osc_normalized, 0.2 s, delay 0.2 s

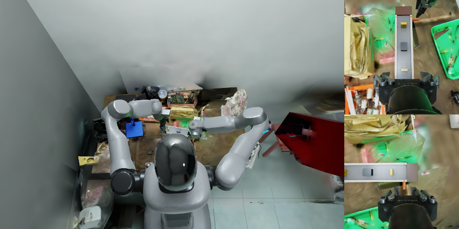R 402 -158 79, 17 -4 -98, -26 -97 0, 33. L 499 33 80, -6 -25 -97, -97 25 -1, 92. Camera -193 9 1502, 49 -1 -87, -6 -100 -2

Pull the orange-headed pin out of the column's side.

[0.002, -0.002, -0.043, -0.002, -0.001, 0.003, 0.37, 0.009, 0.003, -0.046, 0.000, 0.000, 0.002, -0.81]
